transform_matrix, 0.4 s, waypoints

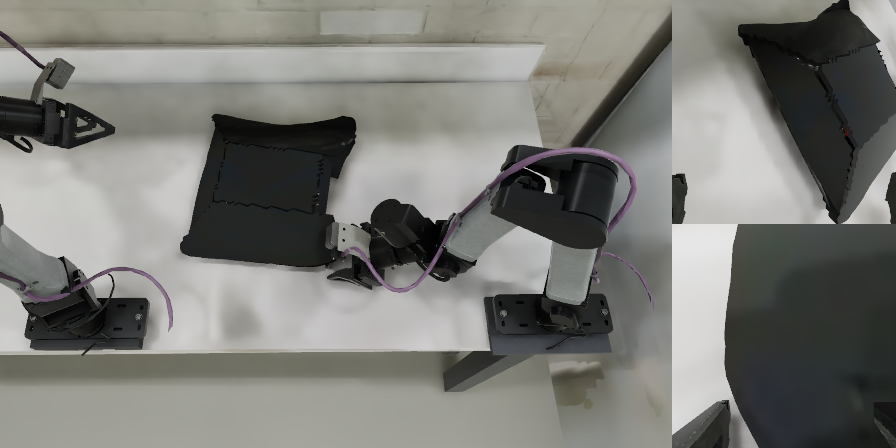R 108 -24 16, 5 79 -61, 100 -7 0, 53. L 285 374 197, 26 -77 -58, -53 -62 58, 89. Camera -228 -2 942, 41 -2 -91, -2 -100 2
right matrix: 0.042 0.998 0.054 0.108 0.610 -0.069 0.790 -0.024 0.792 0.000 -0.611 0.016; gripper: 0.053
left matrix: 0.812 -0.525 0.256 0.285 -0.157 -0.618 -0.770 0.374 0.563 0.585 -0.584 0.197; gripper: 0.089

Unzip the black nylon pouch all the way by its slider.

right matrix: 0.060 0.995 0.078 0.112 0.608 -0.099 0.788 -0.021 0.791 0.000 -0.611 0.017; gripper: 0.054
left matrix: 0.812 -0.524 0.255 0.285 -0.157 -0.618 -0.770 0.374 0.562 0.586 -0.584 0.197; gripper: 0.090
